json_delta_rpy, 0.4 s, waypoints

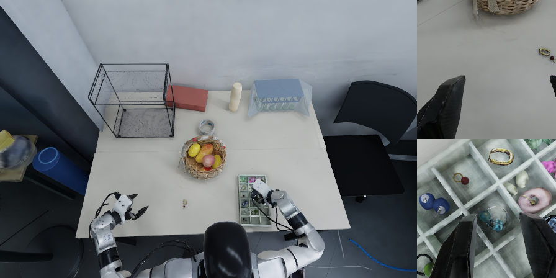R 285 -182 33, 35 42 -84, 76 -65 -1, 31. L 249 304 144, 61 -61 -50, -70 -71 1, 63. Camera 23 56 1056, 48 -3 -88, -4 -100 1

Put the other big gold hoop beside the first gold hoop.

{"right": {"position": {"x": 0.4, "y": 2.7, "z": 9.6}, "rotation": {"roll": 0.3, "pitch": 0.1, "yaw": 0.1}, "grip": 0.37}, "left": {"position": {"x": 0.1, "y": -0.6, "z": 0.2}, "rotation": {"roll": -0.2, "pitch": 0.1, "yaw": 0.1}, "grip": 0.78}}
